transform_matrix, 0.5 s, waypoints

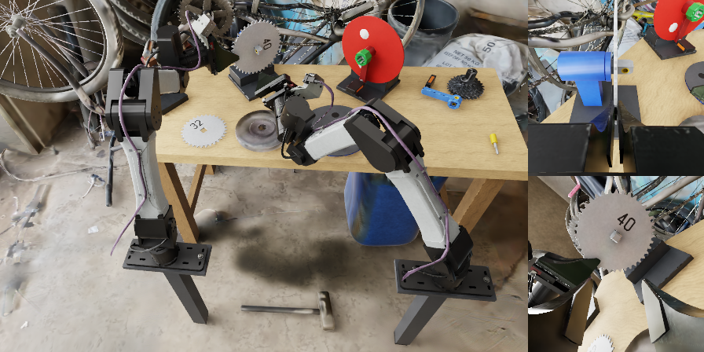R 444 107 666, 95 18 24, 30 -59 -75, 61. L 533 222 683, 60 -80 -2, -80 -60 1, 4. Camera -410 -17 1332, 61 12 -78, 12 -99 -6
right matrix: -0.009 0.302 0.953 0.444 -0.791 -0.585 0.178 0.107 0.612 -0.752 0.244 0.666; gripper: 0.061
left matrix: 0.019 -0.803 0.596 0.533 -0.010 -0.596 -0.803 0.222 1.000 0.009 -0.019 0.683; gripper: 0.004

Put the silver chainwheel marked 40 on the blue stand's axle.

right matrix: -0.009 0.302 0.953 0.444 -0.791 -0.585 0.178 0.107 0.612 -0.752 0.244 0.667; gripper: 0.060
left matrix: 0.023 -0.799 0.601 0.538 -0.021 -0.601 -0.799 0.225 1.000 0.006 -0.030 0.682; gripper: 0.000
